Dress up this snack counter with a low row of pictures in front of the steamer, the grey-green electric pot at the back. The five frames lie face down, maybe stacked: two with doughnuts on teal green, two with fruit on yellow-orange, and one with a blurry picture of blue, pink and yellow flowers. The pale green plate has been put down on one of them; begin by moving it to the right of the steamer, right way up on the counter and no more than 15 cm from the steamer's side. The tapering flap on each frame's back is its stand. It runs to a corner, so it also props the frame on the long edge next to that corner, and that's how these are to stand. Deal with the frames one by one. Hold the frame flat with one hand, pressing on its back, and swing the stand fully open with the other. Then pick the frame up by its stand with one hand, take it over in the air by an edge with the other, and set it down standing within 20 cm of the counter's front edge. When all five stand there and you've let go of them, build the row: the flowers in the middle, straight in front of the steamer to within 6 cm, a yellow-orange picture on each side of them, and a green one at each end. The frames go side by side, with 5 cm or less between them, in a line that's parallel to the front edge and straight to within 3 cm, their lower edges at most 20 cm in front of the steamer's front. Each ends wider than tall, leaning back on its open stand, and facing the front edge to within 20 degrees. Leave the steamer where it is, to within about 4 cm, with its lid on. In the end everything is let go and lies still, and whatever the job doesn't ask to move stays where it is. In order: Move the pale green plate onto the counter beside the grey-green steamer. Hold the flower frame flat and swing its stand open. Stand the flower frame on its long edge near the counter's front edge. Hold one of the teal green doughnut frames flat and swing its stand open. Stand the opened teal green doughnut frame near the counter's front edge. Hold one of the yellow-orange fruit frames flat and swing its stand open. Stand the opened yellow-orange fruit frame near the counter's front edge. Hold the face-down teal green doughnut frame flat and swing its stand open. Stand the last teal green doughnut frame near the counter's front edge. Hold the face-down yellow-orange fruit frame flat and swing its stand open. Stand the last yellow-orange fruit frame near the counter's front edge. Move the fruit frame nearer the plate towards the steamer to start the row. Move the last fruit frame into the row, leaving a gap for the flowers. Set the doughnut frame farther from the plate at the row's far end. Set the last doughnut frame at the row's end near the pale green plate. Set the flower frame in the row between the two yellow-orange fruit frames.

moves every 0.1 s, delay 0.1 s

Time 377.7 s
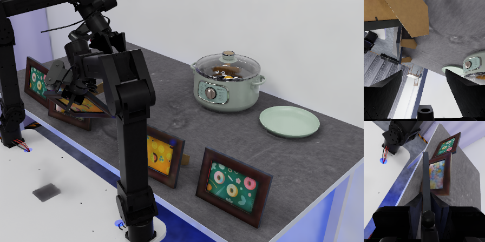C530 R416648544458566563534447578013 L450628568555573459533525591079

R527503508478502528490 L501498499
R533503502477503527490 L501497500
R536502496477503528490 L501496500
R535501492478504529490 L501496500
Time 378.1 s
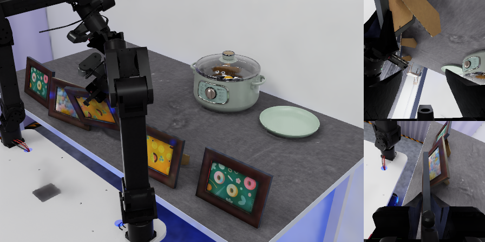C530 R431651549445565552555481582013 L449628568556572459533526591079

R531504491481504528490 L501497500
R525508490484503526490
R508512490490499519490
R495513492496496513490
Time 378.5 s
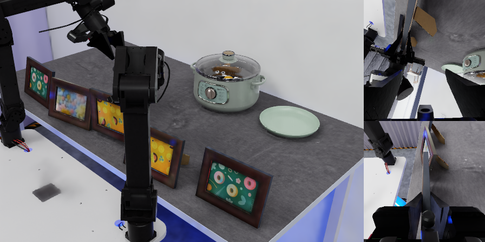C530 R447656548435561546566514574013 L449628568557571459533526591079

R488510494500494510490
R488508496501494508490
R490505495500495506490
R492503494499496505490
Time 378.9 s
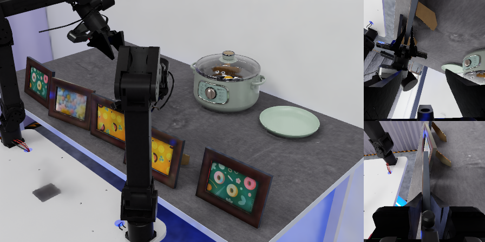C530 R446661547432557545564517575013 L450628568557571459533526591079

R493502494498497505490
R493502493498497505490
R493502493498497504490
R493501493498497504490
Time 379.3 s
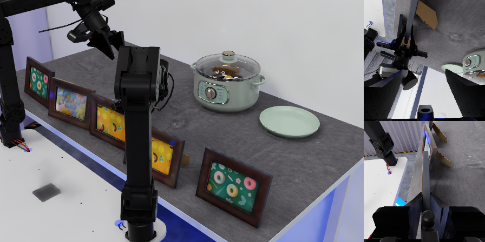C530 R446661548431556546564517575013 L450628568557571459533526591079

R494501494498497504490
R495500495498497503490
R496499496499498502490
R497499497
